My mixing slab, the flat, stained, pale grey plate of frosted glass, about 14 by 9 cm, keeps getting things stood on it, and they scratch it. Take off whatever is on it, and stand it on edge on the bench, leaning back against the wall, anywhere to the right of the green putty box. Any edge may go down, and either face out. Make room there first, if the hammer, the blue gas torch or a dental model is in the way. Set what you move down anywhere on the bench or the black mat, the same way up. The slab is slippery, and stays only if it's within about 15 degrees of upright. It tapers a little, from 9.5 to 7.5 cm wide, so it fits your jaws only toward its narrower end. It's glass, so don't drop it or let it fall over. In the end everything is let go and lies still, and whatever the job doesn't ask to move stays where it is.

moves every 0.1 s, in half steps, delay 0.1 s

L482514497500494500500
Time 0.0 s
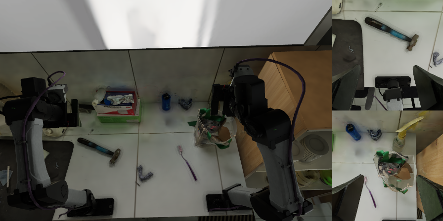C559 R555646344497557582600499504087 L406675335501590543600498504087

L462528493500488500500
L443544490500484500500
L431542487504482502500
L431534489510484505500
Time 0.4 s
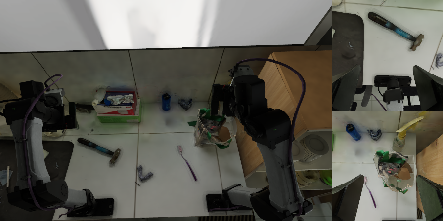C559 R555646344497557582600499504087 L398683333498593537599497514087

L454516497512492505500
L454516499512492505500
L448524498512490505500
L434536491508486503500
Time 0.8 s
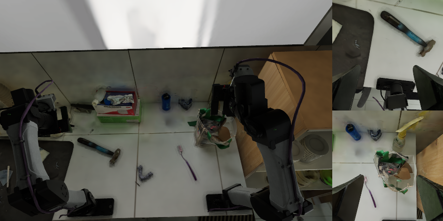C559 R555646344497557582600499504087 L389689332493592538597498523087

L448526494508490503500
L448524498510492503500
L446532500510490503500
L434542495508486503500
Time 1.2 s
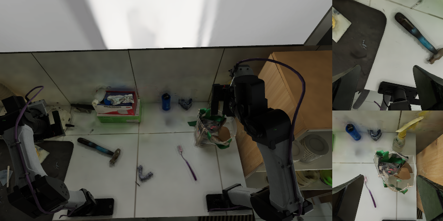C559 R555646344497557582600499504087 L379696329488592537594499533087

L448532500506490502500
L446534504506492502500
L440542504504490502500
L430556497502486500500
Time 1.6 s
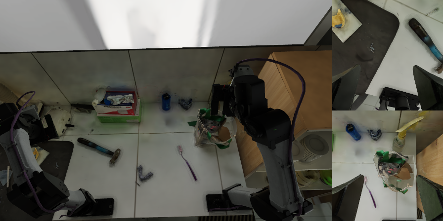C559 R555646344497557582600499504087 L370701328484591537591499542087

L444546498502490500500
L444544500504490502500
L438544500504488502500
L428552495504484502500
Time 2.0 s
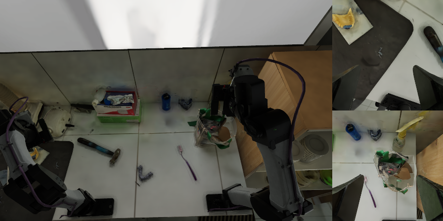C559 R555646344497557582600499504087 L361709326480592535587499550087

L440544498502488500500
L442546496502488502500
L438546498502486502500
L428554493502482502500
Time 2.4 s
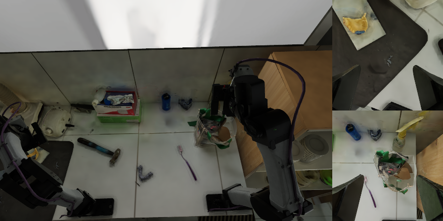C559 R555646344497557582600499504087 L352716325477591533582500557087

L440548492500484500500
L448546494500486502500
L456540497500488502500
L458540495500486502500
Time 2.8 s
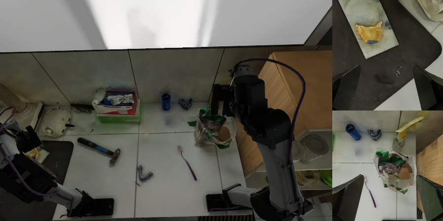C559 R555646344497557582600499504087 L344723325475591532578500562087

L462540493500488500500
L469534492500488500500
L476526492500490500500
L484526495500492500500
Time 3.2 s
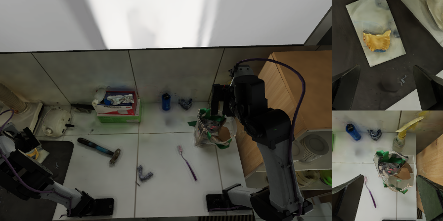C559 R555646344497557582600499504087 L339727324474591531575499566087

L488526495498494500500
L488530495498494500500
L488532495498494500500
L490532493498494498500
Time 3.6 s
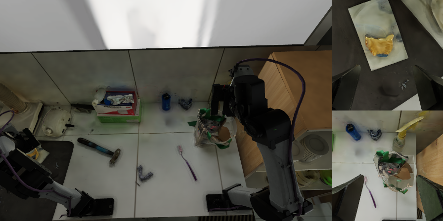C559 R555646344497557582600499504087 L338729325472591531575500566087

L490526493
L492520493
L494514494
L497512492
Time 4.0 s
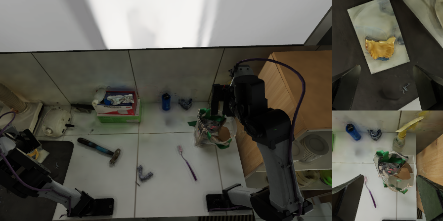C559 R555646344497557582600499504087 L337731325472591531574500567087

L497512492
L497512492
L499512492
L500510494
L500504498
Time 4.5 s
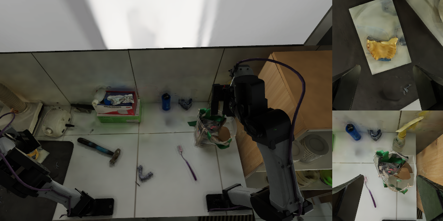C559 R555646344497557582600499504087 L337733324473591530573499568087

hold
hold
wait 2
L483508507
L473516512
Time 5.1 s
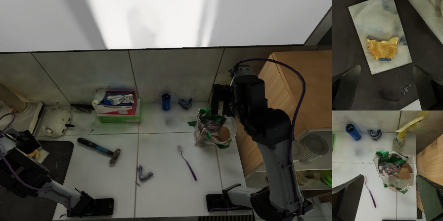C559 R555646344497557582600499504087 L337733324473592530573499568087

L469514514
L469508516504502506500
L471498520505502508500
L471498520505502508500
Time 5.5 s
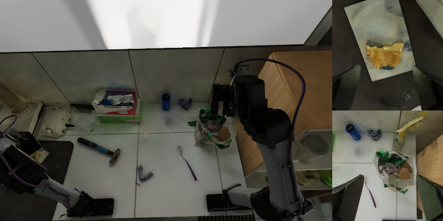C559 R555646344497557582600499504087 L335739324475593528573499569087

L477502516504502506500
L477502516504502506500
L479496515504502506500
L479496515504502506500
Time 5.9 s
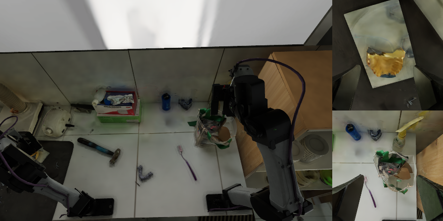C559 R555646344497557582600499504087 L334742325475593528573499569087

L481500515504502506500
L483498513504502506500
L485494513504502506500
L487490509504502504500
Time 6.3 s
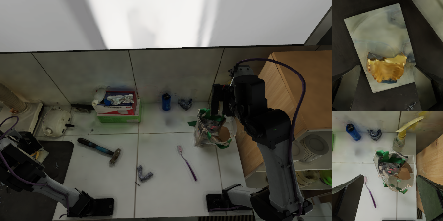C559 R555646344497557582600499504087 L332743326474592529573499569087

L491492507
L491492507
L491492507
L492492505
L492492505502502504460
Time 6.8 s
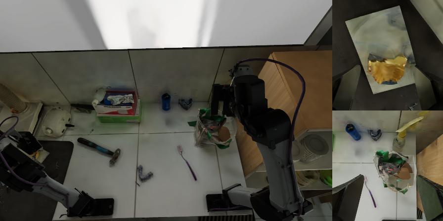C559 R555646344497557582600499504087 L332743326474592529573499569087

L492492505500502504460
L494492506500502504460
L496494504500502502460
L500496502500502500460
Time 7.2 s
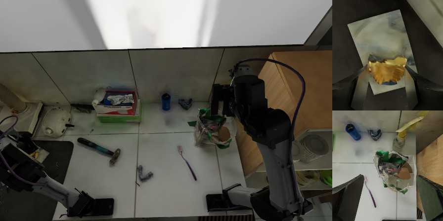C559 R555646344497557582600499504087 L331742327473591530573499569055

L502498500500502500460
hold
hold
hold
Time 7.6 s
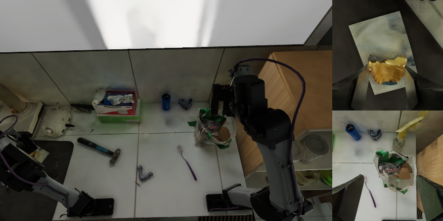C559 R555646344497557582600499504087 L331742327472591530573500568055

hold
L502482500
L502466500
L502436494
L507416486
L513430483
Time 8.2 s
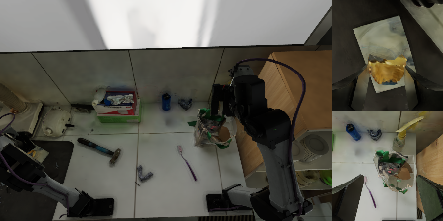C559 R555646344497557582600499504087 L329737328472591530573500568055

R485514511 L521438453
R472528522 L525448426
R472524522 L525458432
R466522534508502503500 L536480422
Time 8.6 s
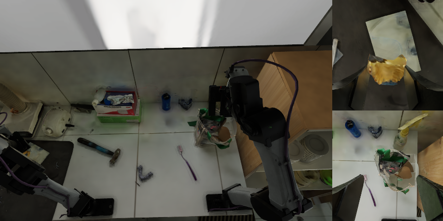C559 R552651345496561579600498507087 L328730320469591529572502570055

R459522545512504503500 L544500423500504494490
R448536552512504503500 L548512413501506492490
R461518543512506503500 L535502434502504496490
R458516549514508505500 L528496442506506498490
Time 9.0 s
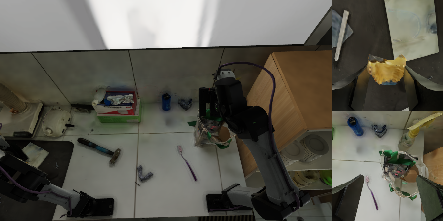C559 R545658349495561579600497509087 L332732307472592526571502571055

R454522555514508505500 L528496442508506501490
R446536556512506503500 L531502430508506501490
R456528549510506503500 L524498444508504503490
R454526551512506505500 L519502461508506505490
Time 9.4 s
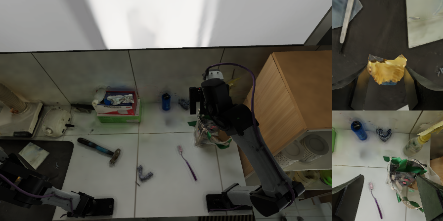C559 R538665356495560580600496509087 L334734295473593525570501571055

R452526553514506505500 L518508473510508505490
R444536556512506505500 L518516469510508503490
R452530549510506503500 L516512473508506503490
R452530549512506503500 L511510489508506505490
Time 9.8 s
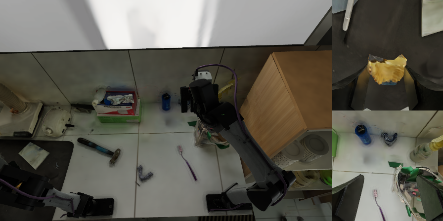C559 R531672362495559581600496509087 L336737288474593526571500570055

R450530549514506505500 L510512503508506505490
R444538554514506505500 L512518507510504505490
R455532547512506505500 L512516505508504503490
R455536545512508503500 L512516505508502503490
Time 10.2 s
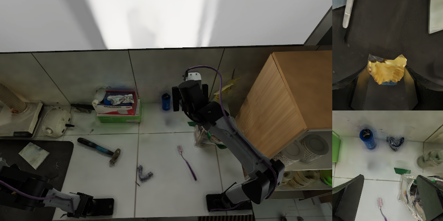C559 R524680368495557582599496509087 L336740288473593526572501569055

R455538545516510505500 L508514507508502503490
R446546548518510505500 L510518507508502501490
R457542541516510503500 L512516507508502499490
R459540543518510503500 L514516505506500498490
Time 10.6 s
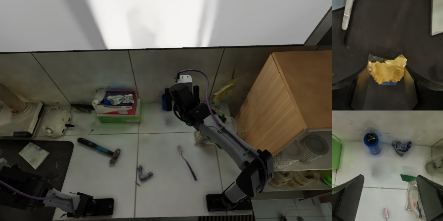C559 R517689373496555584600496508087 L335741288471592527573503569055

R457536545520512505500 L516518505506500496490
R450546549522512506500 L518522503506500494490
R459540541518512505500 L518520505506500494490
R463540538518512505500 L518520503506500494490
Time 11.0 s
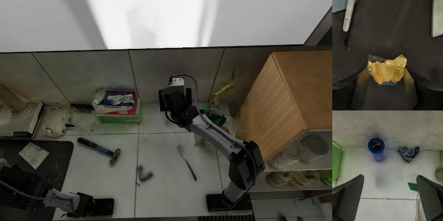C559 R511698379498550586600495506087 L335741288470591527573503569055

R467528538520512505500 L520518503506500494490
R467528536518510505500 L520516503506500494490
R470530530516510505500 L520516503506500494490
R476526524512508503500 L520514505506500494490
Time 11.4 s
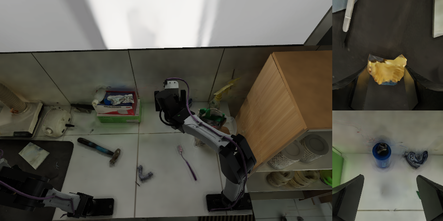C559 R506703383499545589600496503087 L335742288470591528573503569055

R483516519512508503500 L516512505504500494490
R485512515510508503500 L508504505
R487512513508506503500 L502500504
R489518513506506502500
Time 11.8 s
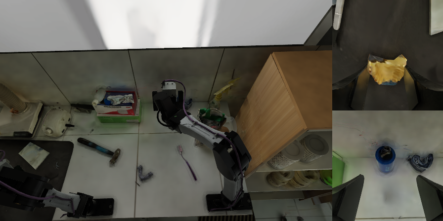C559 R504706386500542591600497501087 L337743289472591530573500568055

R489520513506506500500
R489520513506506500500
R489518511506506500500
R491512509506506500500
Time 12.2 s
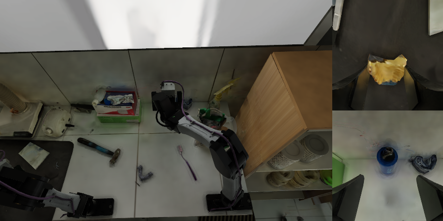C559 R503708387501542591600497501087 L337743289472591530573500568055

R494506506506506500500 L502500498500500500533
R494504504506504500500 L502502498500500500533
R494504504504504500500 L502502498500500500529
R494506502
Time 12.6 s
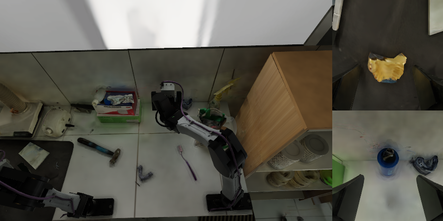C559 R503708388501541591600498500087 L337744289472591530573500568087

R496508500
R496506500
hold
hold
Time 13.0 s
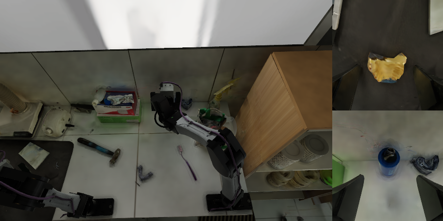C559 R502709388502540592600497499087 L337744289472591530573500568087

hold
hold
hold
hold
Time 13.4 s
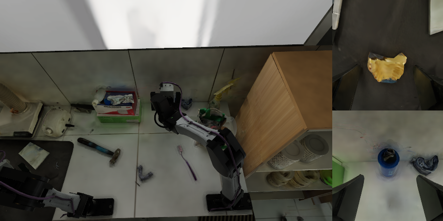C559 R502709388503539592600497498087 L337744289472591530573500568087

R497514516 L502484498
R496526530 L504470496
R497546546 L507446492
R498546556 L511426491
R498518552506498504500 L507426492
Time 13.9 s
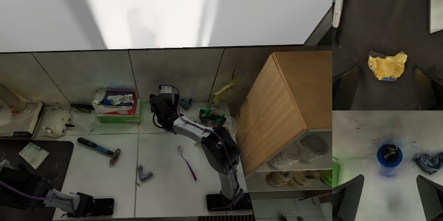C559 R502720391504542590600494498087 L338741287473592530572499569087

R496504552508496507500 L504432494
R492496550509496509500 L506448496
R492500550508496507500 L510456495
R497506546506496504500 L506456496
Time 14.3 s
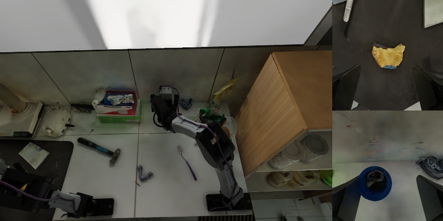C559 R501725396504541591600497497087 L338736287472591530572499569087

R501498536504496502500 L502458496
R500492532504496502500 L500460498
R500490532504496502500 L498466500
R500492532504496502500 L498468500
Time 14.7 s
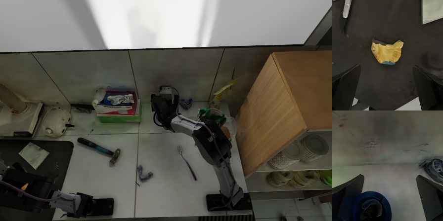C559 R501728398504541591600497497087 L339734287473591530572499570087

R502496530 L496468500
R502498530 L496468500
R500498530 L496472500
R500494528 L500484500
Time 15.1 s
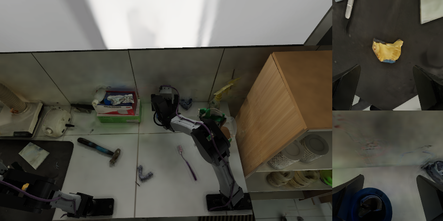C559 R501731400504541591600497497087 L338731287471591530573500569087

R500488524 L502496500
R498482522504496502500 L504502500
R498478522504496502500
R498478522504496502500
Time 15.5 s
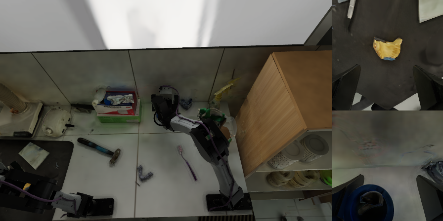C559 R502732400504541591600497497087 L339730286472591530573500568087

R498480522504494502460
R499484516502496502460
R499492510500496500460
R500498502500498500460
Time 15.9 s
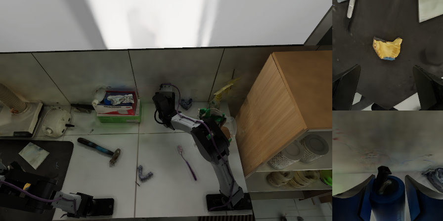C559 R502729403503539592600498498048 L339730286472591530573500568087

R496498498500498500460
R496498498500500500460
R496498498500500500460
hold
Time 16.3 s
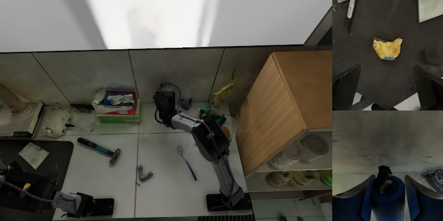C559 R502729403502540592600498499048 L339730286472591530573500568087

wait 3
R503484492
R501470484
R496448468500498500490
R491426451502494500490
R489424451504494502490
R474414442510486505490
R462420435512480507490
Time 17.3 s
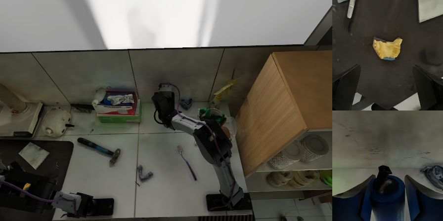C559 R500723398499540592600497502048 L339730286472591530573500568087

R459430429510476505490
R447428428514472507490
R441420432517468511490
R437416431519466513490
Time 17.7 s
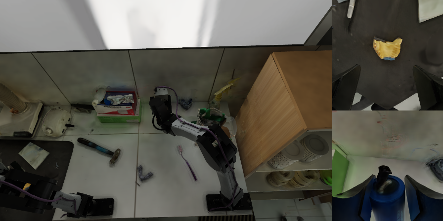C559 R493720388488540591599496514048 L339730286472591530573500568087

R453424451519474513490
R452424448519474513490
R448422444519472513490
R441420432519468513490
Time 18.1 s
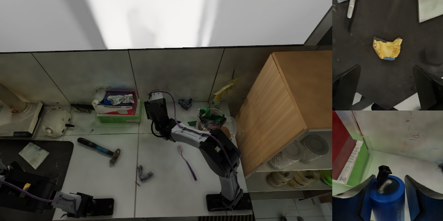C559 R486715381476536590596497527048 L339730286472591530573500568087

R452422444517474513490
R448424446519472517490 L493502514500496500500
R442428448521472520490 L488500527
R438434443521470520490 L484502533502492500500
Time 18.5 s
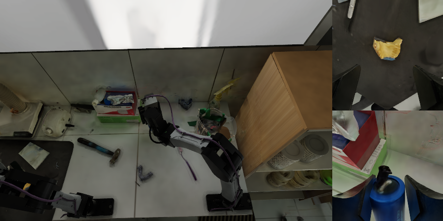C559 R477711374463531588592498539048 L338730288471591530573500569087

R424436442522466524490 L476504552500488500500
R418438446522464530490 L465504564500484502500
R423444454522468530490 L459502567500482506500
R421456458520468529490 L453500571501478508500
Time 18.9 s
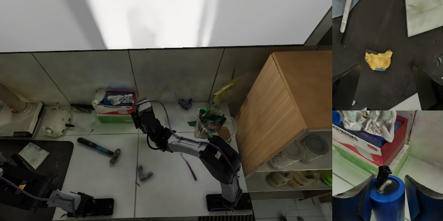C559 R466705367448521583585503553048 L336730298473591531571497570087

R417474456520466527490 L449500571501476510500
R417486456516466523490 L445500574501476512500
R413484456518466525490 L444500576501476512500
R411468456520464529490 L444500578503474512500
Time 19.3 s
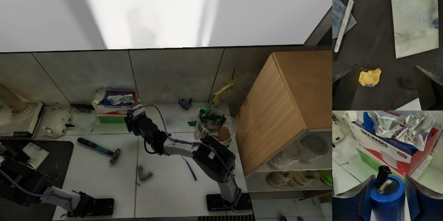C559 R455708362435514575576506565048 L332730310470591529566498575087

R411454460522466532490 L443498574503474512500
R408448465524464536490 L442502576503474512500
R406450467523462538490 L444504578501474510500
R418456470524464536490 L449508569501478510500
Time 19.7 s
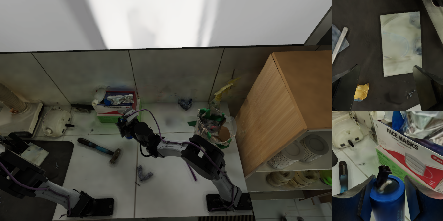C559 R442710359424503565565509576048 L325730323466590528559497581087

R420470472522462534490 L458522555498480506500
R422474472522462534490 L467532538496482502500
R428470475522464534490 L472536528494486500500
R446474476518470531490 L483536515492490499500
